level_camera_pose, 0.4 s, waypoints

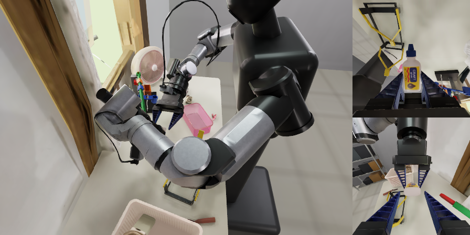R -51 600 541, -32 21 -92, -92 18 36, 68. L -64 624 496, 31 90 29, -91 20 36, 46. Camera 828, 1 71 70, 100 -1 0
R487650385468521408408518536068 L484656374531590529409520536046

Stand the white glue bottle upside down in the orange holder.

R486651381468522408409518536068 L484656374531591529409520536002
